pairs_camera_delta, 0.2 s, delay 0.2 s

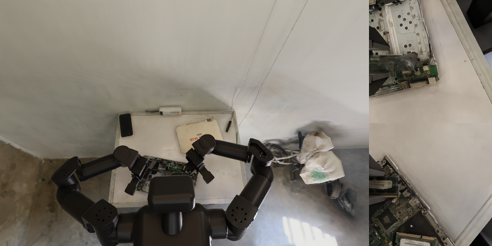R 51 271 1208, -2 48 88, -77 55 -32, 28. L -221 308 1187, -2 47 88, -91 -37 18, 31. Camera 1266, 2 -44 -90

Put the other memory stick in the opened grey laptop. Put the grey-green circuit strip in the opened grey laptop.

R: position x=-36 y=-5 z=+5 rotation rx=-0.5 ry=-0.6 rz=-0.7 grip=-28 | L: position x=+26 y=-3 z=+10 rotation rx=-0.6 ry=+0.0 rz=+0.0 grip=-31
